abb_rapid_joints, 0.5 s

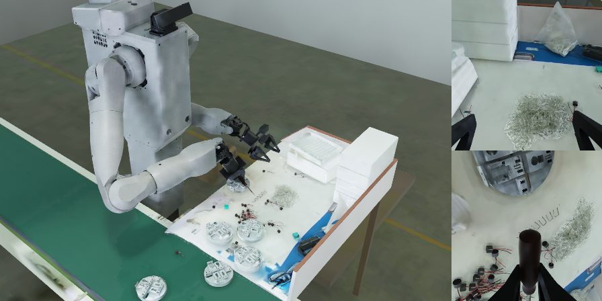R joints -34 -34 75 114 52 -13 63, 394 83 107, 26 40 -88, 42 78 47, 15. L joints -31 5 1 -125 7 26 -3, 448 245 162, 93 1 -36, 2 -100 2, 89. Camera 1230 -1276 1348, -46 68 -56, 83 56 0
T_ROB_R: MoveAbsJ [-33.9,-33.9,74.7,114.2,51.8,-13.1,62.9], vmax, fine, tool0;
T_ROB_R: g_MoveTo 15.4;
T_ROB_L: MoveAbsJ [-30.6,5.0,1.4,-125.0,6.9,25.5,-3.1], vmax, fine, tool0;
T_ROB_L: g_MoveTo 89.2;

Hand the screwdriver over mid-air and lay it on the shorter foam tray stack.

T_ROB_R: MoveAbsJ [-19.0,-33.9,57.9,117.1,37.2,-29.9,55.6], vmax, fine, tool0;
T_ROB_R: g_MoveTo 0.0;
T_ROB_L: MoveAbsJ [-32.6,13.0,2.5,-124.4,15.2,19.0,14.2], vmax, fine, tool0;
T_ROB_L: g_MoveTo 47.7;
